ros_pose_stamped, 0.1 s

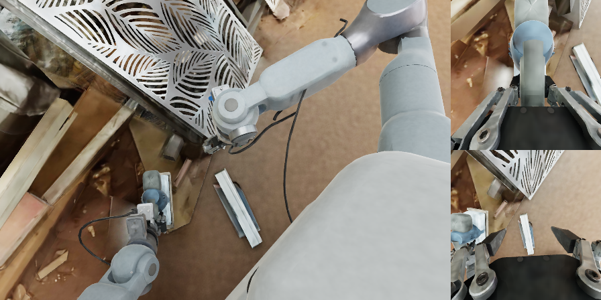R 338 -180 270, 8 -3 -100, -47 -88 -1, 94. L 381 96 145, 39 -34 -85, -64 -77 1, 34. Camera 127 53 1186, 22 -23 -95, -73 -69 0
right_pose: {position: {x: 0.3380, y: -0.1798, z: 0.2704}, orientation: {x: 0.970, y: -0.241, z: 0.044, w: 0.004}}
right_gripper: {position: 0.0942}
left_pose: {position: {x: 0.3812, y: 0.0957, z: 0.1454}, orientation: {x: 0.906, y: -0.328, z: 0.251, w: 0.097}}
left_gripper: {position: 0.0340}

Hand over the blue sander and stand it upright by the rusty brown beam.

right_pose: {position: {x: 0.3370, y: -0.1867, z: 0.2644}, orientation: {x: 0.969, y: -0.245, z: 0.043, w: 0.011}}
right_gripper: {position: 0.0946}
left_pose: {position: {x: 0.3933, y: 0.1308, z: 0.1403}, orientation: {x: 0.911, y: -0.316, z: 0.251, w: 0.087}}
left_gripper: {position: 0.0000}
